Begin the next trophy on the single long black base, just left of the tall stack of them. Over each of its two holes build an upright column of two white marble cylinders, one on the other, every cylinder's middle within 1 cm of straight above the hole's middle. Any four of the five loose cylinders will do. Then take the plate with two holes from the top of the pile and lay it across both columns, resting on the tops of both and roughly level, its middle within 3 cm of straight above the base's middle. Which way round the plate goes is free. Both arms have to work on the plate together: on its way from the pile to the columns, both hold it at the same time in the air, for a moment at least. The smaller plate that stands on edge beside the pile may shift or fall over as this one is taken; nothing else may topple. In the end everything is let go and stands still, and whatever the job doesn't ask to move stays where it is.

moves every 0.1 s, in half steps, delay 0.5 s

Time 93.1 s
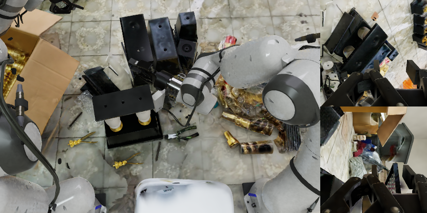C569 R465736386414500551499400499047e575637316 L432683416555578531539443572050e415620277

R530498481
R552496469
R570492455
R579482447
R582472442
R569468446
R555468451500494500500
R533472461498492499500
R519478470498492501500
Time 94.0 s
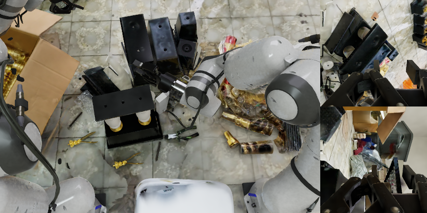C569 R470737384415499552500400499047e577636314 L432683416555578531539443572050e415620277

R511484476498492501500e514484479
R508488479498494501500
R507490483498494501500
R506492485498494501500
R504492486
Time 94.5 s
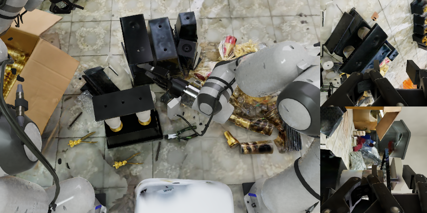C569 R480735379415499553499400497047e580630308 L432683416555578531539443572050e415620277

R503492490
R502494494
R501496496
hold
hold
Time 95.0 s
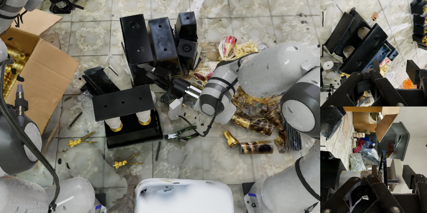C569 R481734377414499552499400498047e581629307 L432683416555578531539443572050e415620277

hold
hold
hold
hold
hold
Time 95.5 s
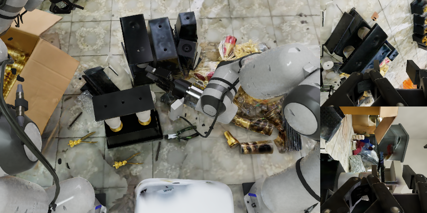C569 R481733376414499551500400498047e581628305 L432683416555578531539443572050e415620277

hold
hold
hold
hold
hold
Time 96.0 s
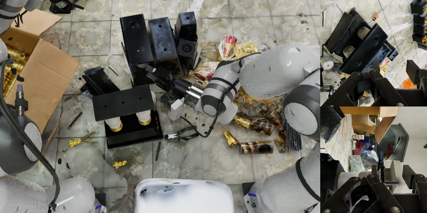C569 R481733376414499551500400498047e581628305 L432683416555578531539443572050e415620277

hold
hold
hold
hold
hold
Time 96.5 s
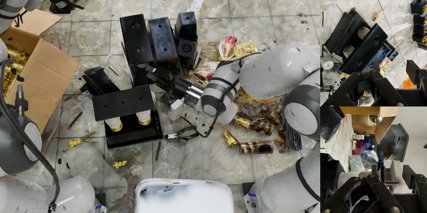C569 R481733376414499551500400498047e581628305 L432683416555578531539443572050e415620277

hold
hold
hold
